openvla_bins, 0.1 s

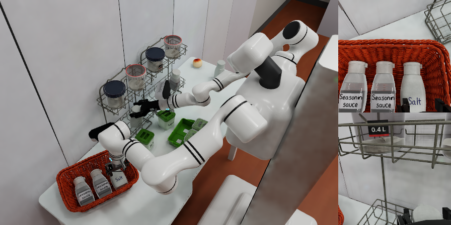R -156 -13 1319, -89 16 42, 18 -73 66, 61. L -201 225 1134, -14 50 86, 86 -36 35, 51. Camera 1102, 1 -68 -73

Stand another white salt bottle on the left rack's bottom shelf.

140 125 121 128 128 128 255 128 128 128 128 128 128 212
